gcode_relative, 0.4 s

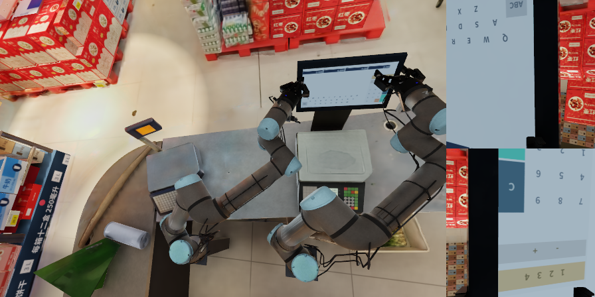R 781 -605 560, 92 27 -27, -25 96 10, 88. L 757 -284 560, 87 -44 -24, 40 90 -17, 0. Camera 144 -199 1398, 33 25 -91, 9 -97 -24

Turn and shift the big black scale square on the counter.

T1 G91 G1 X5.2 Y-0.4 Z0.2 A0.2 B-0.7 C2.2 S87.1
T2 G91 G1 X-8.6 Y-1.6 Z-0.7 A-0.5 B-0.5 C1.4 S0.0
